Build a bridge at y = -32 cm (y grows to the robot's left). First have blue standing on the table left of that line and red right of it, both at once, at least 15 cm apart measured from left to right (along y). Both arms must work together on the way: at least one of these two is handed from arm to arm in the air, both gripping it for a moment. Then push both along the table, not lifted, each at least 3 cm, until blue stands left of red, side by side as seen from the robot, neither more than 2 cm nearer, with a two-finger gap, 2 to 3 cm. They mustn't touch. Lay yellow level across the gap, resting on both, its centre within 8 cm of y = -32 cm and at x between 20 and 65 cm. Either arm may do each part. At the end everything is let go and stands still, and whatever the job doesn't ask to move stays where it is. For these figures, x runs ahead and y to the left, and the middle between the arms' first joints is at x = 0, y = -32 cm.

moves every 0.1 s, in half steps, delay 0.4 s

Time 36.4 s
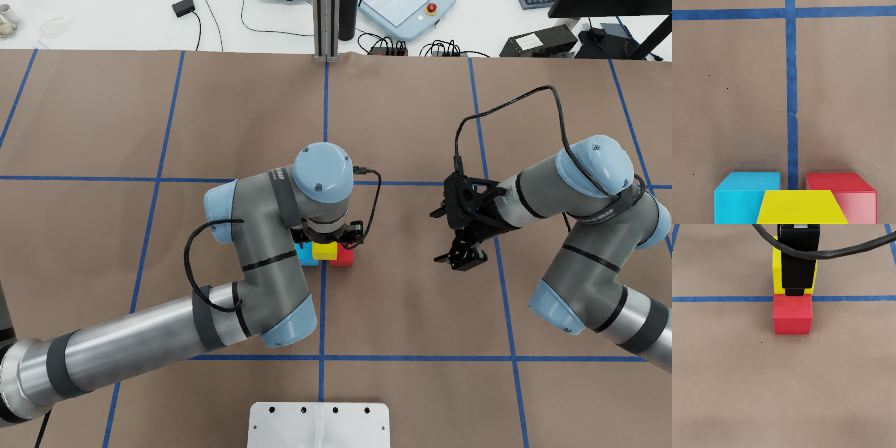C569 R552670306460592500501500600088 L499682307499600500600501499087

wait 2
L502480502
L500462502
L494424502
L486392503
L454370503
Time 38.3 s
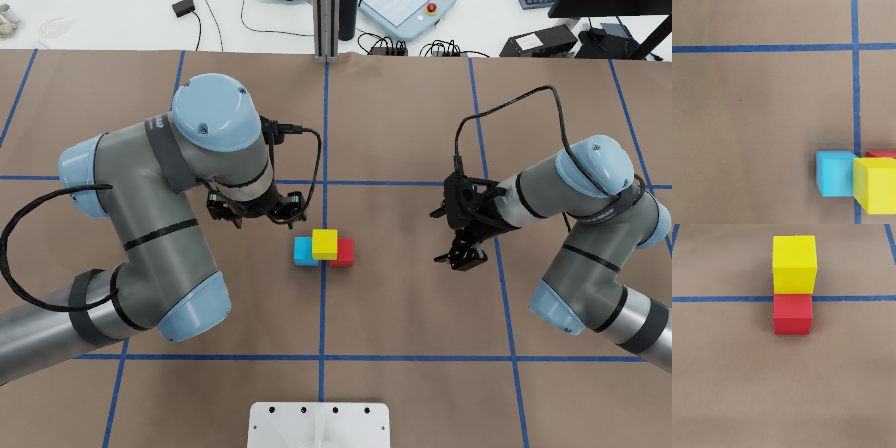C569 R552670306460592500501500600088 L470653307500600500600500499087

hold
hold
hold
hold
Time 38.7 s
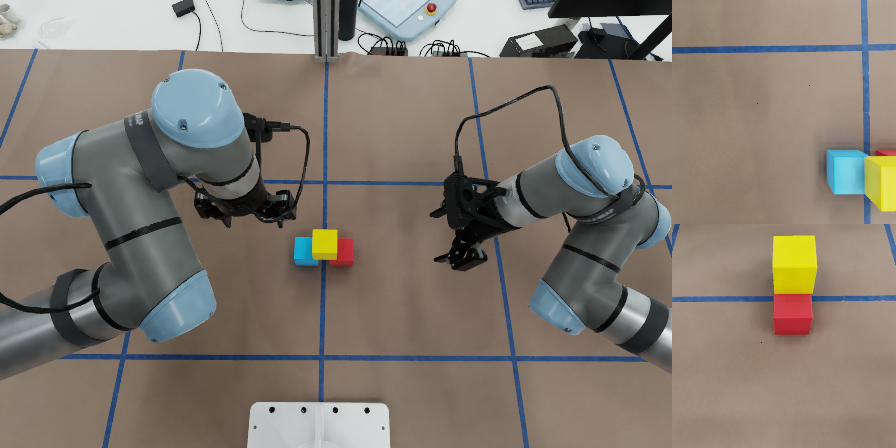C569 R552670306460592500501500600088 L469652307500600500600500499087

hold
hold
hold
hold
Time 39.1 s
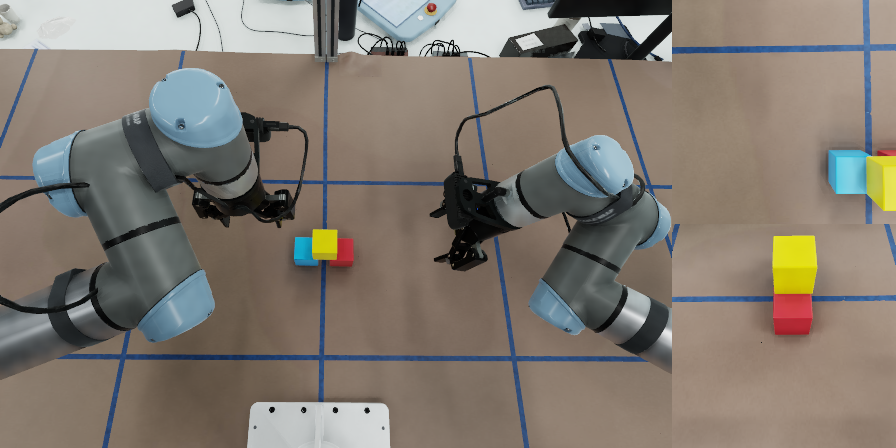C569 R552670306460592500501500600088 L468652307500600500600500499087

hold
hold
hold
hold
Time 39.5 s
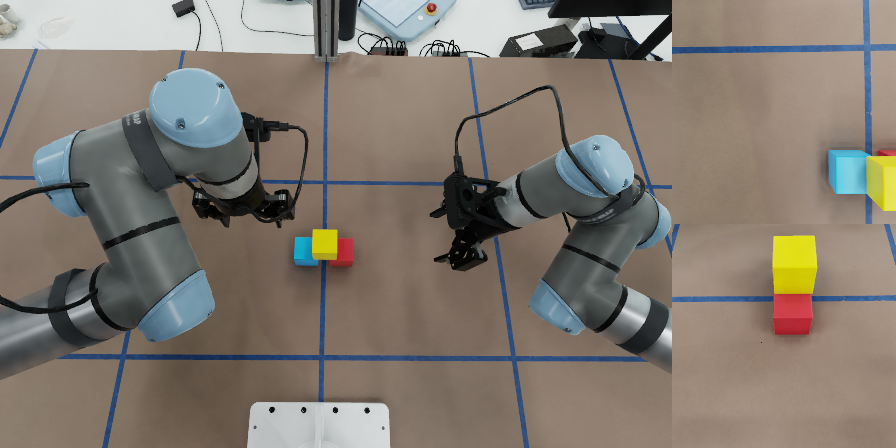C569 R552670306460592500501500600088 L468652307500600500600500499087

hold
hold
hold
hold
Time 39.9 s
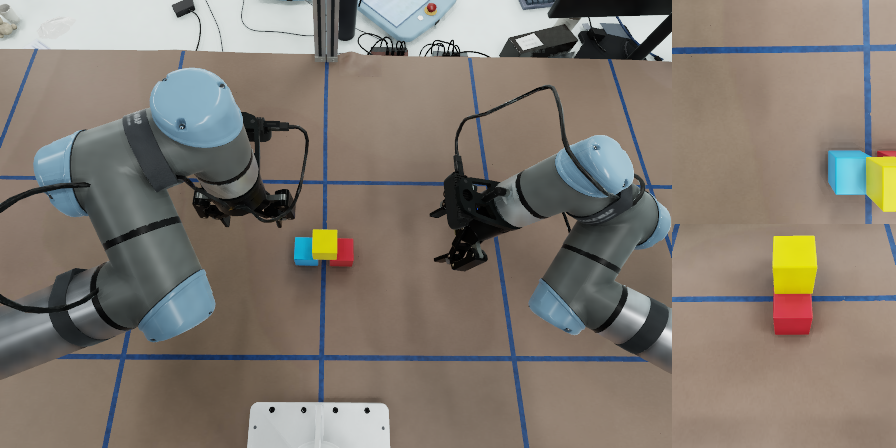C569 R552670306460592500501500600088 L468652308500600500600500499087

done
